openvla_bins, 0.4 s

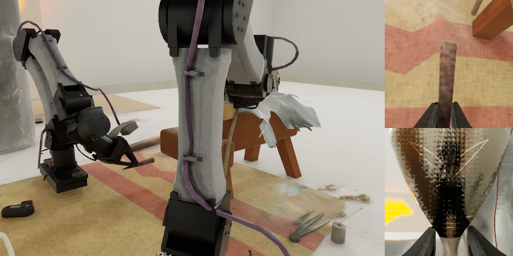R 107 -111 839, -18 -10 98, 18 98 14, 25. L -168 97 881, 67 52 52, 64 -6 -77, 9. Camera 388, 0 -97 -25

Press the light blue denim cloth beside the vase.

128 126 127 129 128 127 142 128 128 128 128 128 128 0
